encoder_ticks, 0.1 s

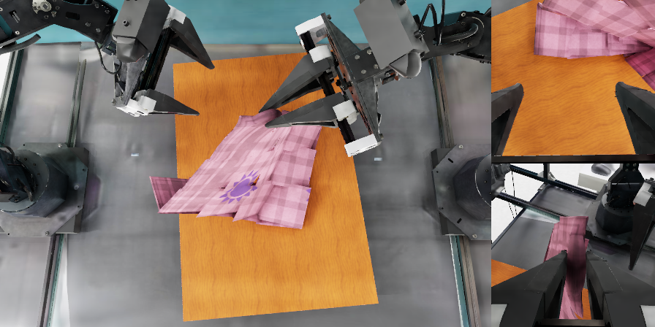R joints -15 -13 10 56 39 -67, 9 -8 416, -30 90 -32, 93 35 10, 11. L joints 30 -20 21 -38 55 62, 98 92 314, -15 -74 -66, -96 28 -10, 69. Camera -159 15 811, 27 2 -96, 1 -100 -2
1879,1897,2167,2687,2497,1287,11,2393,1822,2289,1618,2673,2752,69

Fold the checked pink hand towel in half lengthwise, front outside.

1876,1878,2176,2779,2519,1202,0,2442,1908,2198,1564,2776,2833,69
